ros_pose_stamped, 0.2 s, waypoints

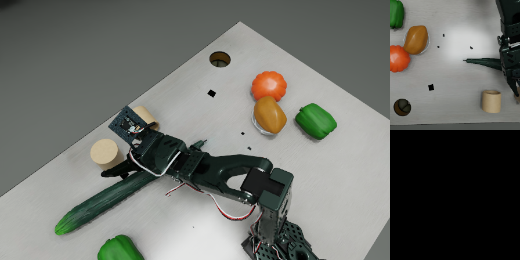R 315 112 101, 87 30 -39, 31 -95 -3, 81. Camera 74 139 553, 34 -30 -89, -64 -77 2
pose: {position: {x: 0.3152, y: 0.1122, z: 0.1011}, orientation: {x: -0.825, y: -0.125, z: -0.543, w: 0.098}}
gripper: {position: 0.0809}

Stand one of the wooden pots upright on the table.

pose: {position: {x: 0.3203, y: 0.1184, z: 0.1011}, orientation: {x: -0.825, y: -0.125, z: -0.543, w: 0.098}}
gripper: {position: 0.0799}
